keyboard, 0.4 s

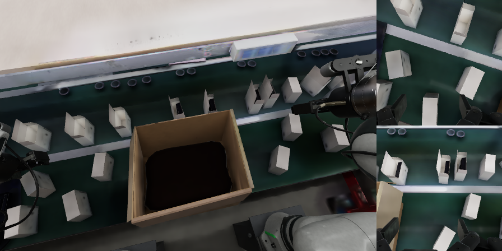R 357 471 297, -9 89 44, 98 1 18, 89. L -476 564 135, -11 97 22, 87 -1 49, 80. Camera 852, 0 89 45, 100 0 0

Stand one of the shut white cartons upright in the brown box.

L> a40 f28 s4 k3 q5 l2
